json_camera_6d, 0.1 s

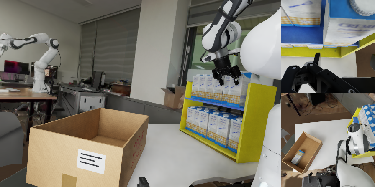R 497 -48 831, 41 89 19, 36 3 -93, 87. Camera 359, 12 -99 -7
{"arm": {"position": [0.497, -0.048, 0.831], "rotation": [0.838, -0.449, 0.311, 0.361, 0.029, -0.932], "gripper": 0.087}}

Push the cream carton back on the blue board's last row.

{"arm": {"position": [0.491, -0.040, 0.830], "rotation": [0.717, -0.653, 0.243, 0.359, 0.048, -0.932], "gripper": 0.047}}
